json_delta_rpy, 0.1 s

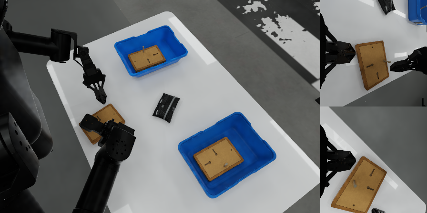R 151 -27 21, -34 38 -86, 75 66 -1, 0. L 239 151 25, -6 -61 -79, -100 10 0, 0. Camera 203 -455 934, 24 43 -87, 87 -50 -1

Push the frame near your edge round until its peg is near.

{"right": {"position": {"x": -5.0, "y": 6.8, "z": 0.0}}, "left": {"position": {"x": 11.4, "y": -8.1, "z": 0.0}}}
